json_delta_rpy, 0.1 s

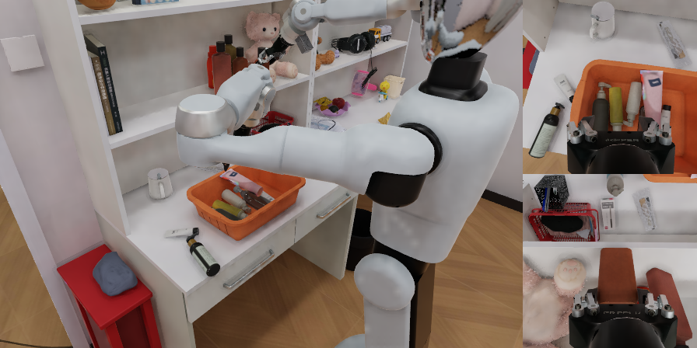R 736 -323 445, 70 -5 -72, 7 100 0, 62. L 556 43 242, 33 -2 -94, 5 -100 3, 75. Camera -159 778 835, 54 -66 -53, -78 -63 0

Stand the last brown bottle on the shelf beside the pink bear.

{"right": {"position": {"x": 7.9, "y": -0.5, "z": -0.8}, "grip": 0.37}, "left": {"grip": 0.73}}
